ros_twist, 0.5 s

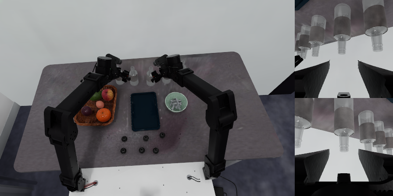R 527 -112 166, 65 44 -62, -55 83 1, 55. L 529 70 189, 65 -47 -59, 58 81 -1, 56. Camera -93 -15 920, 51 -3 -86, -9 -100 -1

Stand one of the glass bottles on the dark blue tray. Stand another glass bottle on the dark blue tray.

right_twist: {linear: {x: 0.000, y: 0.000, z: 0.000}, angular: {x: 0.00, y: 0.00, z: 0.00}}
right_gripper: {position: 0.055}
left_twist: {linear: {x: 0.024, y: -0.020, z: -0.014}, angular: {x: 0.03, y: 0.00, z: -0.05}}
left_gripper: {position: 0.055}
